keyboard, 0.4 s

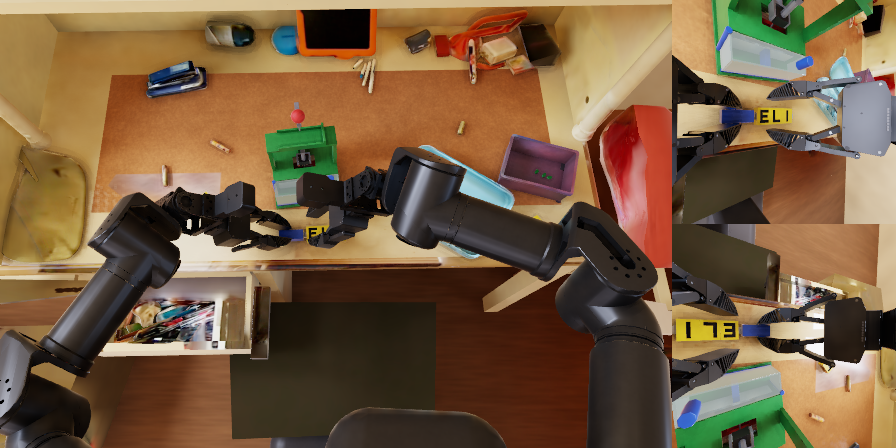R -42 934 318, -53 85 -2, -5 -1 100, 46. L -105 954 311, 72 69 4, 5 0 -100, 20. Camera 974, 0 94 33, 100 0 0

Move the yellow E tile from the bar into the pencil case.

R> a8 f13 x46 L> x20
